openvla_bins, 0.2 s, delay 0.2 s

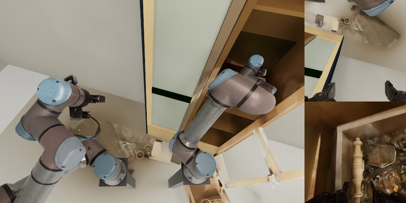R 714 -177 1203, 35 19 92, -33 94 -7, 38. L -287 -6 751, -2 7 100, -100 0 -2, 87. Camera 1062, 1 -52 -86

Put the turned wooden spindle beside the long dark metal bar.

132 130 139 128 128 128 111 128 128 128 128 128 128 254
